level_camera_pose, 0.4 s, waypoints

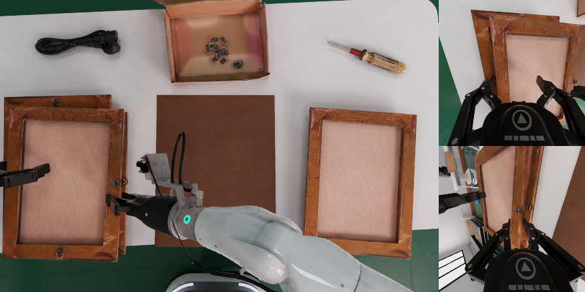R -220 772 -64, -70 71 9, 71 70 5, 35. L -421 781 11, 26 93 26, 96 -25 -7, 103. Camera 856, 1 100 7, 100 -1 0
R445693234430571509571570505035 L395695253526593526596475493103

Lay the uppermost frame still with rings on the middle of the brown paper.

R440687235426567510568573507032 L401694252531592524595471491100
